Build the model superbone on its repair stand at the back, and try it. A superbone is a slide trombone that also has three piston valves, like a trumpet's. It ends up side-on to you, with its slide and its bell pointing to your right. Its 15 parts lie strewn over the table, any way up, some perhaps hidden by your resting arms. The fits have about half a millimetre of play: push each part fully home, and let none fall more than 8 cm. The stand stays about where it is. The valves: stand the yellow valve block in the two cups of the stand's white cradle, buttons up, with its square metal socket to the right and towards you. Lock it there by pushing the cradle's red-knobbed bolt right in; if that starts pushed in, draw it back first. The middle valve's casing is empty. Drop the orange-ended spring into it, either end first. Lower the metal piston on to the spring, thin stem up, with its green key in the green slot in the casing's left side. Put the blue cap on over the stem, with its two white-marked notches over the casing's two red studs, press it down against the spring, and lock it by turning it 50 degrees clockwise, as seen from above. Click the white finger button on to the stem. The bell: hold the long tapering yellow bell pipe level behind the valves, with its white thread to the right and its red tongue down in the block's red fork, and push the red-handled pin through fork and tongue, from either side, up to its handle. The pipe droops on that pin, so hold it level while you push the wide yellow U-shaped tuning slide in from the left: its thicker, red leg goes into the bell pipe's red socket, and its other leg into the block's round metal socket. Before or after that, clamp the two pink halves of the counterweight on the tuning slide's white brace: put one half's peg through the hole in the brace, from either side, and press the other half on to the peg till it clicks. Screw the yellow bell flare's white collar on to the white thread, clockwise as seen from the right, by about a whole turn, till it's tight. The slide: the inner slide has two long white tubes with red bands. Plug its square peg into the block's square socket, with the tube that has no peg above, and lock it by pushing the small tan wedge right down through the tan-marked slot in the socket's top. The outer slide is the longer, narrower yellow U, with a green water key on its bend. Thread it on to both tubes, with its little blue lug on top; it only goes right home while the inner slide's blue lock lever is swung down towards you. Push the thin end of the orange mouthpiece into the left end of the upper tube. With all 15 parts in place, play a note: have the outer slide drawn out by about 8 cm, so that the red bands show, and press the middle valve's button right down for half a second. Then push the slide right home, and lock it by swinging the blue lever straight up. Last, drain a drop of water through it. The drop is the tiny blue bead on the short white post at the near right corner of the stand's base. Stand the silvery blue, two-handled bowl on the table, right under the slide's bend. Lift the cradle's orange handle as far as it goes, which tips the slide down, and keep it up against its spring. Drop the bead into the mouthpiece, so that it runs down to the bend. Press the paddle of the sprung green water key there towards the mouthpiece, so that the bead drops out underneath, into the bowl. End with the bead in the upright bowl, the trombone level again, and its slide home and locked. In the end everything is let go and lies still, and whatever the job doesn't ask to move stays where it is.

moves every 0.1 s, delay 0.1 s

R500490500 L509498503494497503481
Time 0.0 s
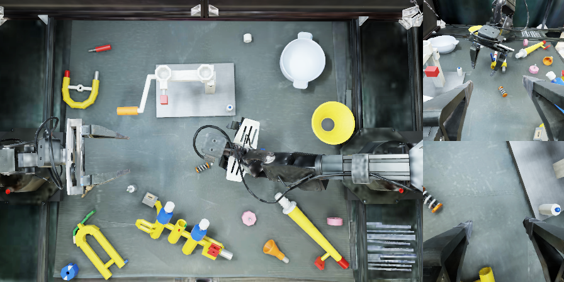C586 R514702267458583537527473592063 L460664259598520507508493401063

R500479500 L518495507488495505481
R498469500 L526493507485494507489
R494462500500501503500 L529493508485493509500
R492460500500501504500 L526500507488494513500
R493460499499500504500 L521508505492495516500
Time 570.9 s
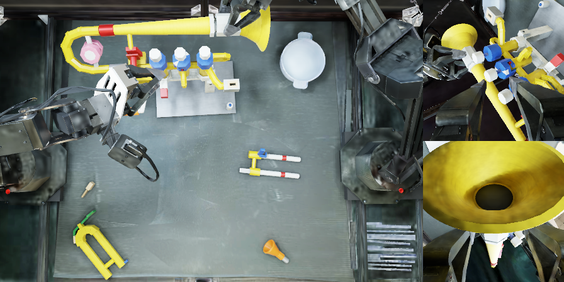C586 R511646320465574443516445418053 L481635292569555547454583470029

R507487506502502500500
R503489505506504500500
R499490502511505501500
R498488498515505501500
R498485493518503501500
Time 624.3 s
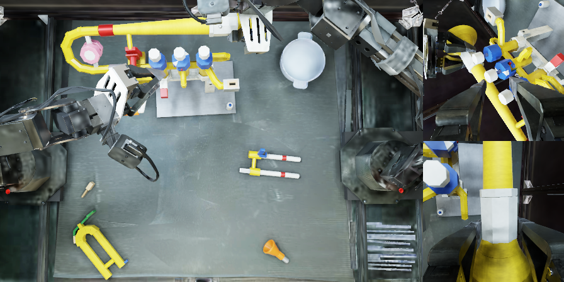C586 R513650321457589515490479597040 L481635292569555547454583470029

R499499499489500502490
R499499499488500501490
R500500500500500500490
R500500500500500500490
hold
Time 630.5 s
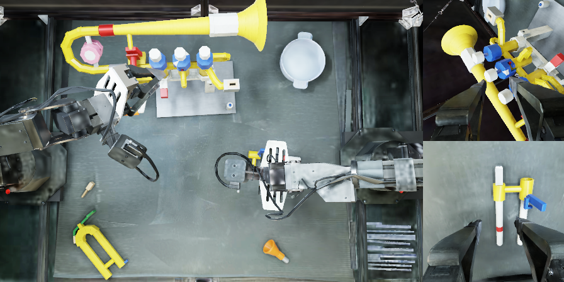C586 R539694244491600503506498600040 L481635292569555547454583470029

R506512500
R506510500
R506508501
R506507500
R506507501501499497500
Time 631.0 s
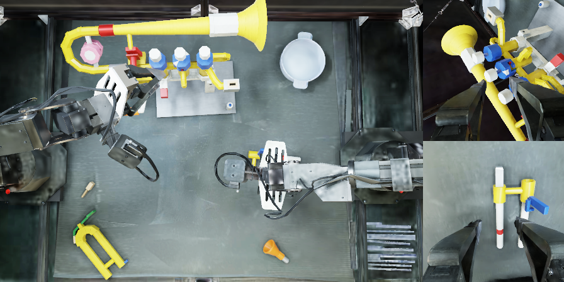C586 R539695244491600503506498600040 L481635292569555547454583470029

R506507501
R506506501
R506506500
R506506501
R506506501
R506506501
R506506501
R506506500
R505505500
R504504500
R504504500
R504504501
R504504501
R503503500
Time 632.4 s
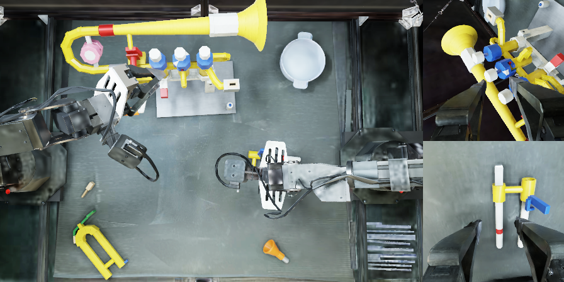C586 R539696244493600503506497600040 L481635292569555547454583470029

R503503500
R503503500
R503502500
R503502500
R503502500
R503502500
R503502500
R503502500
R503510501
R503519502
R503524503502499499500
R503524503
R503516502
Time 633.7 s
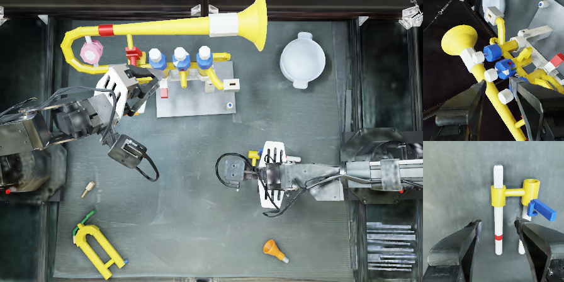C586 R540703245493600504505496600040 L481635292569555547454583470029

R503514501
R503514500
R502512500
R503511500
R503510500
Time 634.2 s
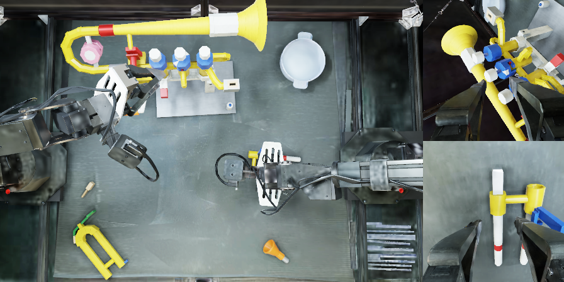C586 R540708245493600505505496600040 L481635292569555547454583470029

R503509501
R502508500
R503508500
R502507500
R503507500
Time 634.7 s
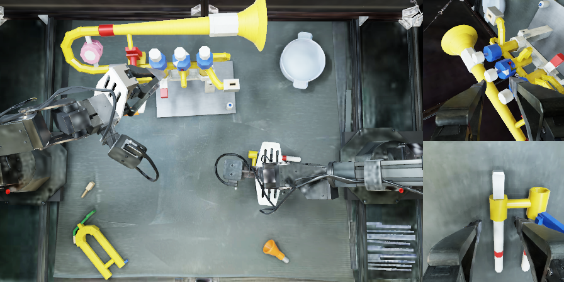C586 R540711245493600505505496600040 L481635292569555547454583470029

R503505500
R503503500
R503502501
R503502501
R502502500500500499460
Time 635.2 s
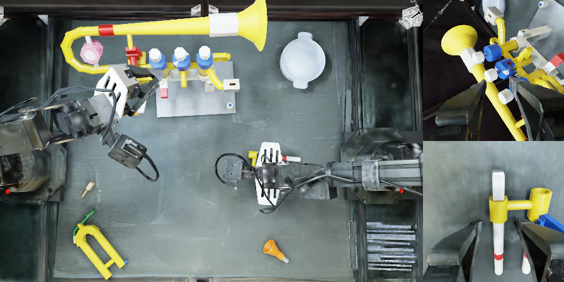C586 R540712245493600505505495600040 L481635292569555547454583470029

R502502500500500499460
R502501500500500499475
R502501500500500499488
R501501500500500499488
R501501500500500499488
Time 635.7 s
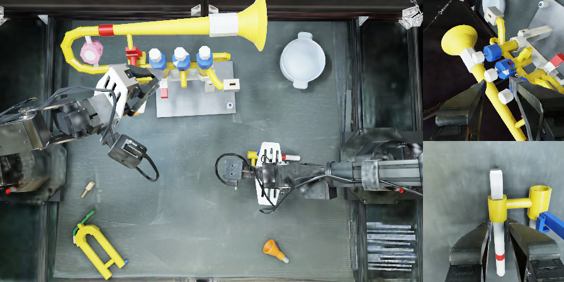C586 R540712245494600505505495600013 L481635292569555547454583470029

R502501500
R502501500
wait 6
R501491500
R501480500
R499472502501499501490
R494468502502499503490
R493471508507499503490
R494473512511499503490
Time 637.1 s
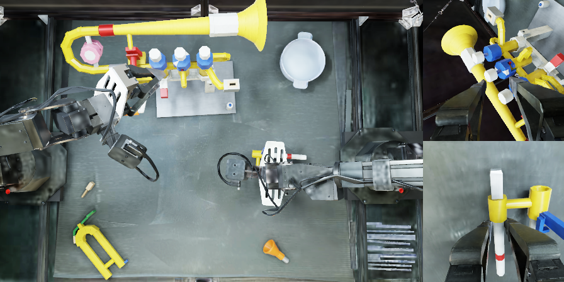C586 R542705246497600507505493600013 L481635292569555547454583470029

R494474518516498503490
R494474522519498503490
R495473524521497502490
R495472525522497502490
R494471526522497503490
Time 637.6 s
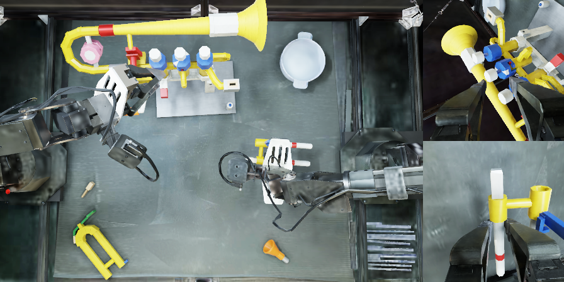C586 R543697254498595532503468595013 L481635292569555547454583470029

R494471527522497503490
R494471527522498503490
R495470526522498502490
R495470526523498502490
R495471526523498502490
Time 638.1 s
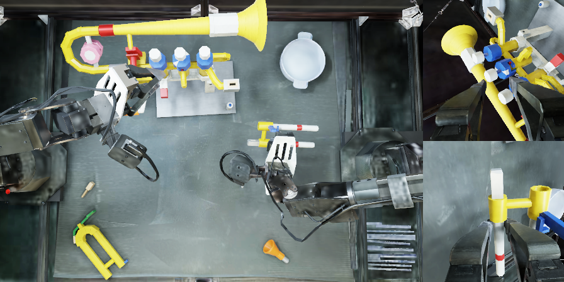C586 R543686265496577563501437577013 L481635292569555547454583470029

R496472526523498502490
R497473526523498501490
R499475526523498500490
R500475526523498500490
R501475526523498500490
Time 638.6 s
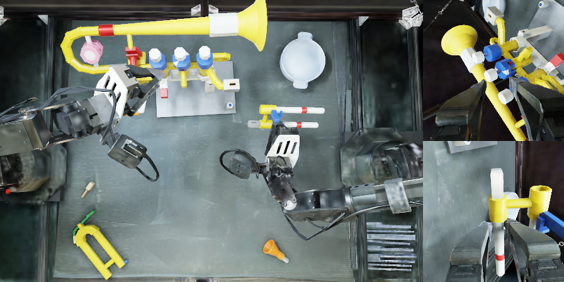C586 R542677275493555583500417555013 L481635292569555547454583470029

R501475526524498500490
R501475526524498500490
R501475527524499500490
R502476527522499500490
R503476527522499500490
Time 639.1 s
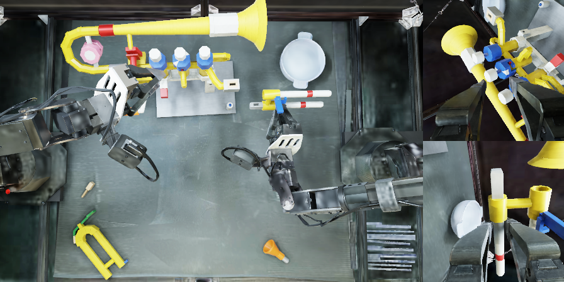C586 R542667285490522597499402522013 L481635292569555547454583470029

R502478523519499500490
R502481520517500500490
R499486515513500501490
R497489512509500501490
R495492508506500501490
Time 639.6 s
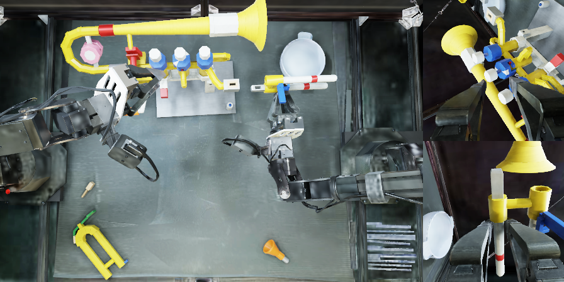C586 R541662292488501599498400501013 L481635292569555547454583470029

R493494505504500501490
R493494503
R491494503
R492494503
R493494503
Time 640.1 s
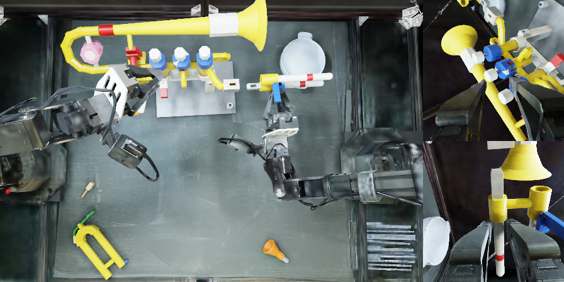C586 R539662292488499599498400499013 L481635292569555547454583470029

R493495503
R496494503
R498494503
R499494504
R499494504
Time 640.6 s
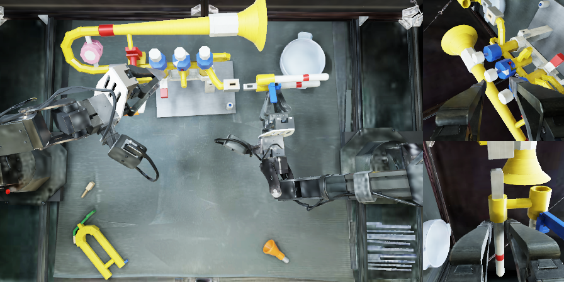C586 R537662292488499599498400499013 L481635292569555547454583470029

R499494504
R498494503
R499494503
R499496502
R500496502
R500496502
R499496502
R499496502
R499496502
R500496502
R500497502
R500497501
R500498501
R500497501
R500497501
R500498501
R500498501
R499497501
R500498501
R500498501
R500497501
R499497501
R498497502500500500490
R496497502
R496497502499500499490
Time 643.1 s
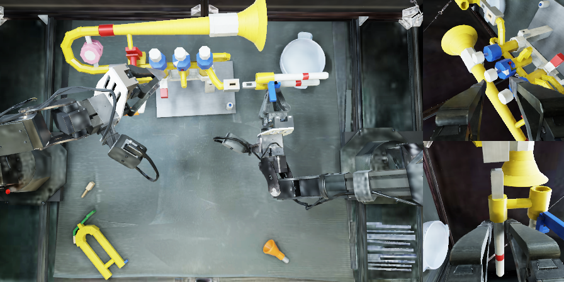C586 R537661293488498599498400498013 L481635292569555547454583470029

R495497501
R493498501
R493499501
R493499501
R492498501
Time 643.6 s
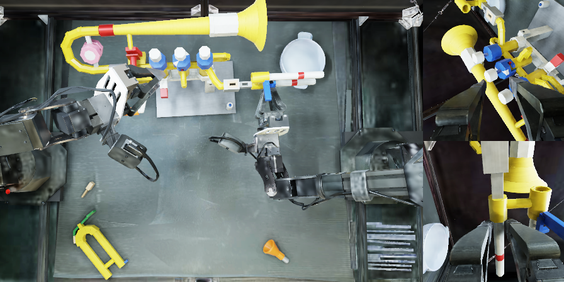C586 R534660293488499599497400499013 L481635292569555547454583470029

R493498501
R492498501
R492498501
R491497501
R492498501
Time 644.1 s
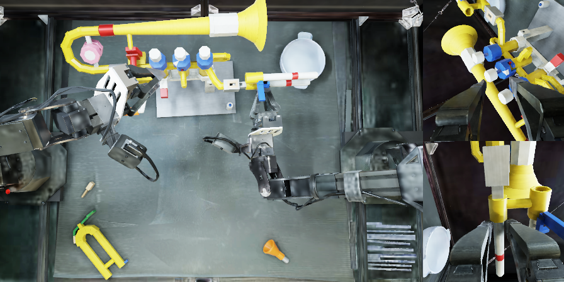C586 R531661292488500599497400499013 L481635292569555547454583470029

R492497501
R492498501
R492497501
R492498501
R492497501
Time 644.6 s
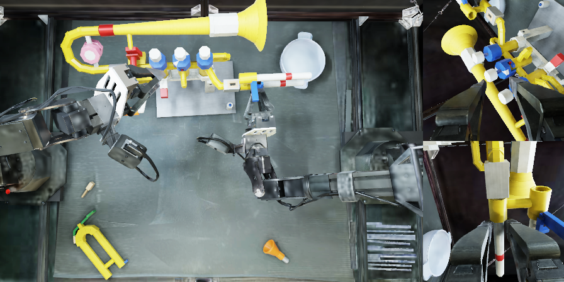C586 R528661292488500599497400499013 L481635292569555547454583470029

R492497501
R500500500500500500490
R500500500
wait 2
R499500500500500500514 L500495505506501496508
R499499500500500500514 L500488510512502492508
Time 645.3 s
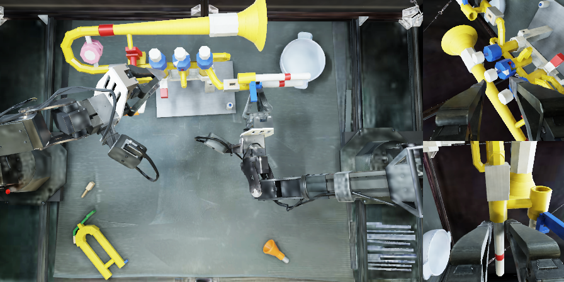C586 R528661292490499599496400499014 L481635292569554548454584471030

R500499489500500500511 L501486508515505489505
R500498479 L501484505517507488500
R500497469 L501489496516511490500
R499496464500498501500 L502492489516514491500
R500493461500497502500 L505498480511516493500
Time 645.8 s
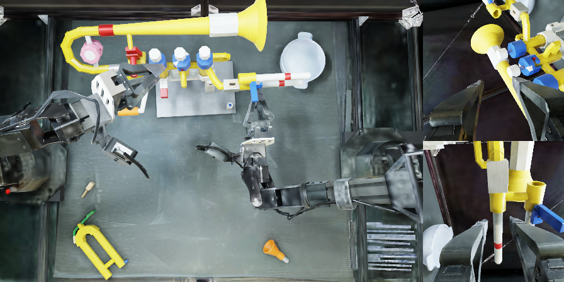C586 R528661286490500600496400499025 L482628292581531549467594495036

R501490459501496502500 L509502473508519495500
R500491471501497502500 L506504481505513498500
R501489472500497503500 L509504477501513497500
R502486470500497504500 L513503472498516496500
R502487476500497503500 L511504478498513498500
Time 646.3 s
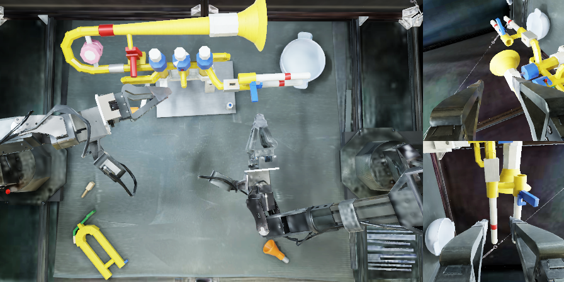C586 R529658271486498599497400498025 L487627279594521527476597510036

R502486478500496503500 L511505477498513497500
R503485482500496504500 L512506471497516496500
R503484485500496504500 L514512466495518498500
R502484488500495504500 L513519466496519501500
R502486495500496503500 L510527468499520506500
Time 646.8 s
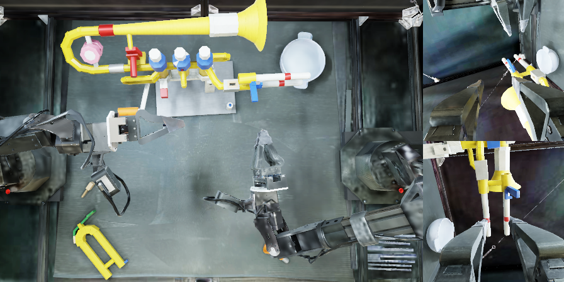C586 R530654264480497598501400497025 L493629266598518501482597514036

R503488499500497502500 L507532470500520508500
R502493500 L504524481500513507500
R502495501 L501524482500512508500
R502495502501498501500 L500526480500513509500
R503495502 L500520485499510507500
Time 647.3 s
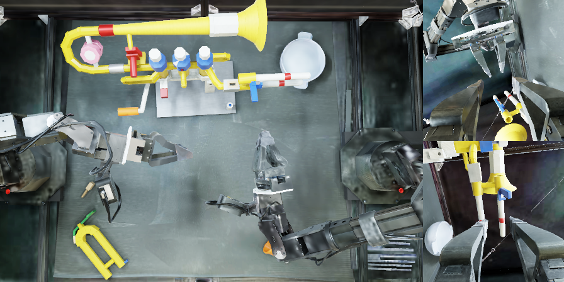C586 R530651264478497597503400497025 L495641255593529479475595519036

R503496501 L497521485499511508500
R502497501 L495526484499512510500
R502497501 L496520488499510508500
R502498501 L493522489499510510500
R502498501 L490526487498511512500
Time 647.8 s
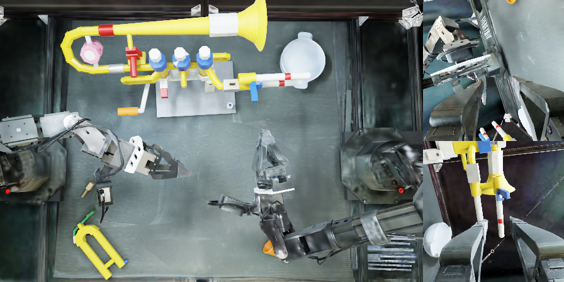C586 R530651264477496597503400497025 L493653246582543461465590524036

R502498501 L492521491499508510500
R503497501 L489522491499508510500
R503497501 L485526491499510513500
R502498501 L488520493499508510500
R502497500 L485520495499507511500
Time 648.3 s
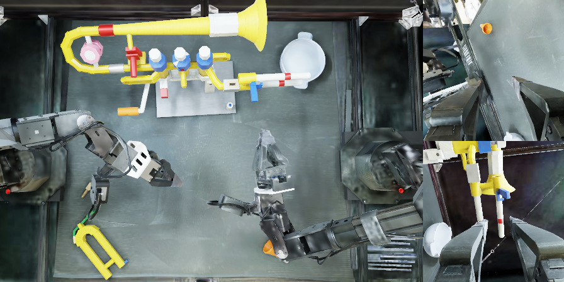C586 R530651264477496597503400497025 L488665240566556449453583530036

R502497500 L481524494499508514500
R502497500 L486518496499506511500
R502497500 L483519497499507512500
R502498501 L479523497499508515500
R502498500 L484517499499506512500
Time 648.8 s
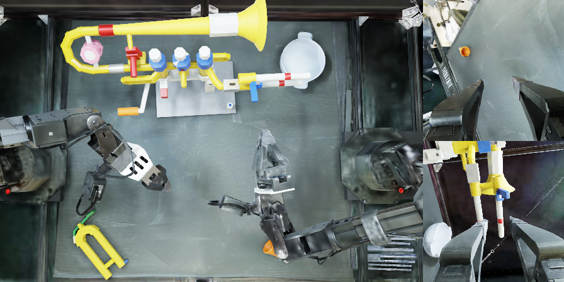C586 R530651265477496597503400497025 L480676237546567442441572536036

R502499500 L481517500500506513500
L475520501500507516500
L469523502500508519500
L467522504501508520500
L466520505502507520500
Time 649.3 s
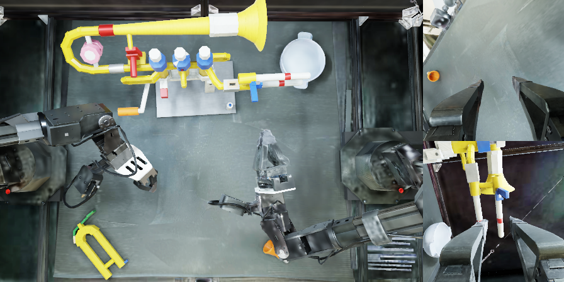C586 R530651265477496597503400497025 L470685236524575438430557543036

L465519507502507520500
L465517509502507521500
L464515510502507521500
L464512512503506521500
L464510513504506521500
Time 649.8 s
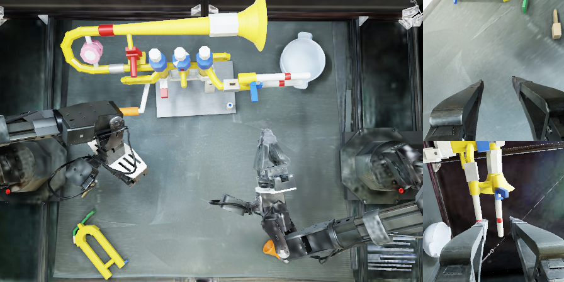C586 R531650265477496597503400497025 L452695239488579440420528554036

L466507514504506520500
L467505514504506520500
L479502510502503513500
L482502508502502510500
L482503508502502510500
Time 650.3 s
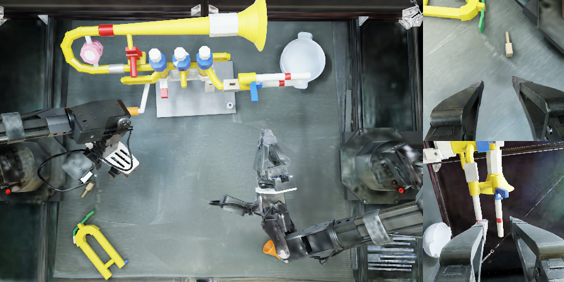C586 R531650265477496597503400497025 L441699243465577446420506560036

L487502505501502508500
L488505499500501505500
L489508496500501503500
L490507495
L490507494
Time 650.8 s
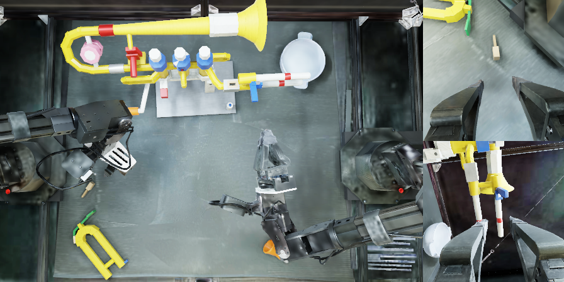C586 R531650265477496597503400497025 L436701245458575449421498562036

L491507492
L491507492
L493505493
L493505493
L493506493
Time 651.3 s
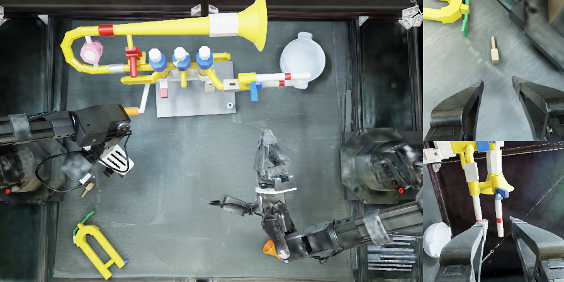C586 R531650265477496597503400497025 L435703244458575449421497562036

L493506493
L492505493
L494503494
L495501495
L495501495
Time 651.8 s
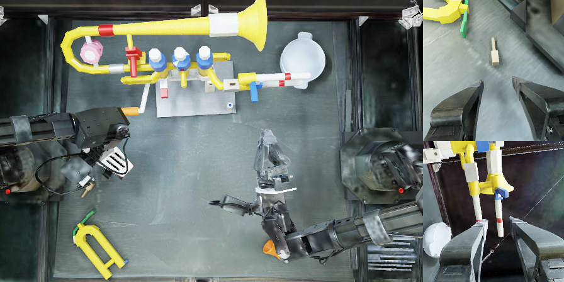C586 R531650265477496597503400497025 L434705243458575449421497561036

L495501496
L495501496
L495501496
L495501496
L495500496
L495500496
L495500496
L496500496
L495500496
L496500497
L497500497
L497500498
L497500497
L497500498
L497500498
L497500498
L497500498
L497500498
L498500498
L498500498
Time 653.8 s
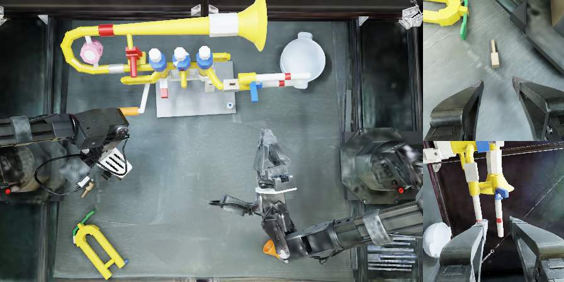C586 R531650265477496597503400497025 L433705242457574449421497562036

L498500499
hold
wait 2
L496507495499499500500
L493514491
L494513492
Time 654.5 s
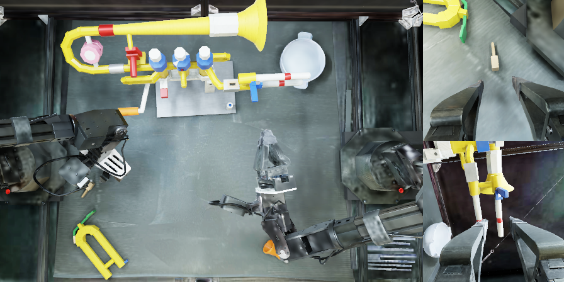C586 R531650265477496597503400497025 L431707240457573447421498561036

L494512492500499501500
L494512492
L494511493
L494509494
L495508494
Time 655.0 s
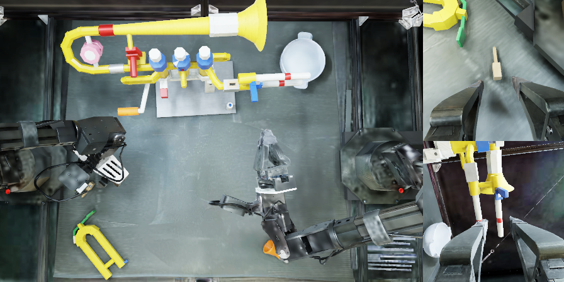C586 R531650265477496597503400497025 L429712237457573447421497561036

L496507495
L496507495
L496507496
L496506496
L496505497
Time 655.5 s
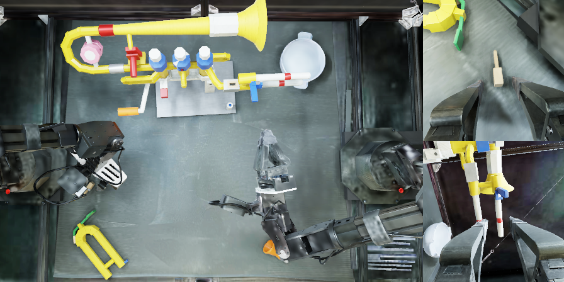C586 R531650265477496597503400497025 L427714235457573447421497561036

L498503498
L499502499
hold
hold
L499501500500500500464
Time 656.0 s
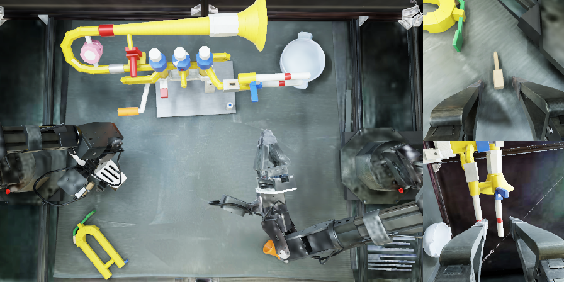C586 R531650265477496597503400497025 L427715234457573447421497561036

L499501500500500500464
L500501500500500500477
L500501500500500500490
L501501500500500500490
L500502500500500500490
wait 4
L501490501
L502480501
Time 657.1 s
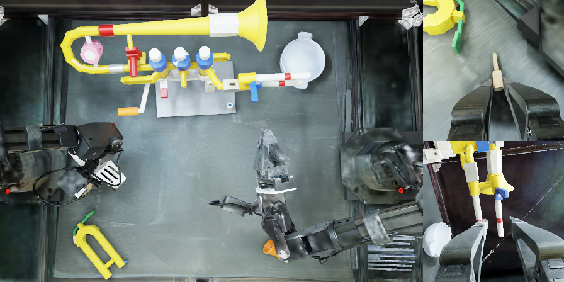C586 R531650265477496597503400497025 L426714234456572446421497561011

L508472503502501496490
L515469505503502493490
L528467510505505489490
L537465514507507485490
L544463518509509482490
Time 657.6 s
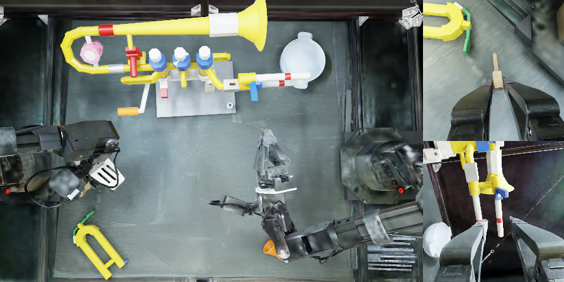C586 R531650265477496597503400497025 L433701237461579452424502565011

L547461520509509481490
L550460522509509480490
L550459523510509480490
L550459524510510479490
L550460524510510479490
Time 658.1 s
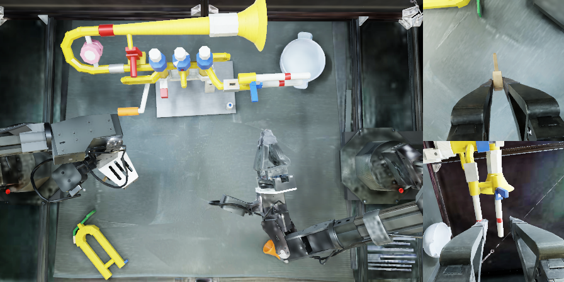C586 R531650265477496597503400497025 L452685245478592469437511577011

L551460526509509479490
L551460526509509479490
L551461528510509479490
L551462531510508479490
L551462533509508479490
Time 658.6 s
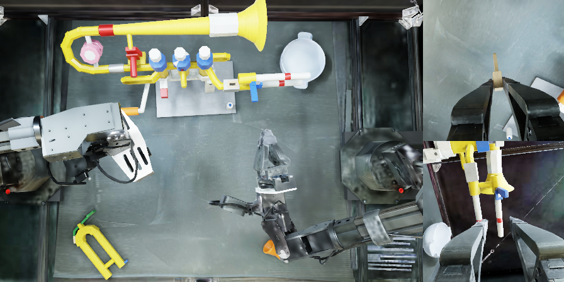C586 R531650265477496597503400497025 L469671254499598482453516587011

L551462534509508478490
L547466532509506480490
L542469528508505482490
L537472525507505484491
L535472526507505484490
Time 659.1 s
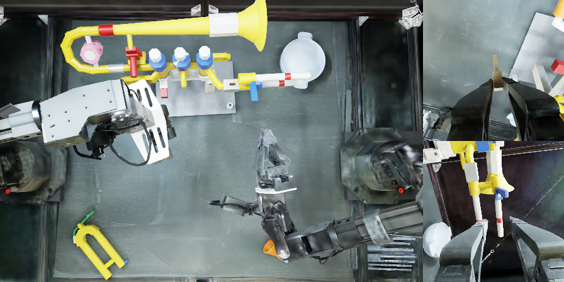C586 R531650265477496597503400497025 L487659265523597492470515594011

L536472527507505484490
L535472527507504485490
L535472527506504484490
L535471528506504484490
L532472527506504485490
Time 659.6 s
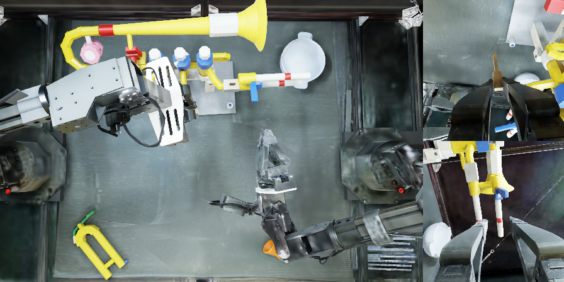C586 R531650265477496597503400497025 L501651274541591497484511598011

L531474526506504485490
L528475523506503486490
L523477521504502488490
L519478519504501490490
L517479518504501490490
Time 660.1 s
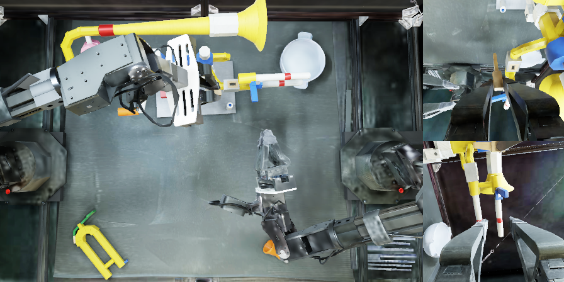C586 R531650265477496597503400497025 L510646282553585499492506599011

L515480515503501491490
L513481514503500492490
L510482513503500493490
L509483512503500493490
L509483513502499493490
